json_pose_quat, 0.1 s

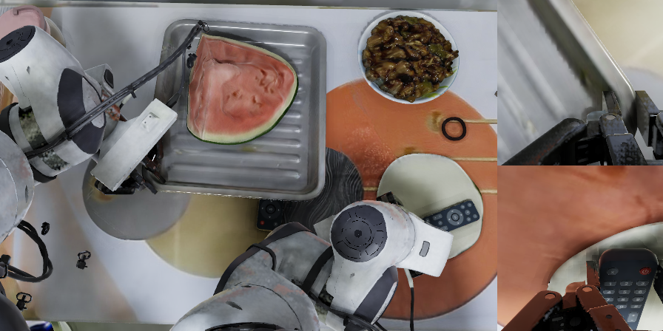R 300 -293 24, 15 -41 -90, 94 34 0, 43. L 380 133 102, -28 -37 -89, -78 62 -2, 18. Camera 113 -14 1100, 28 -1 -96, -2 -100 0
{"right": {"position": [0.300, -0.293, 0.024], "rotation": [0.187, 0.558, 0.798, -0.129], "gripper": 0.043}, "left": {"position": [0.380, 0.133, 0.102], "rotation": [0.211, 0.422, -0.875, 0.110], "gripper": 0.018}}

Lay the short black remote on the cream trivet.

{"right": {"gripper": 0.051}, "left": {"gripper": 0.000}}
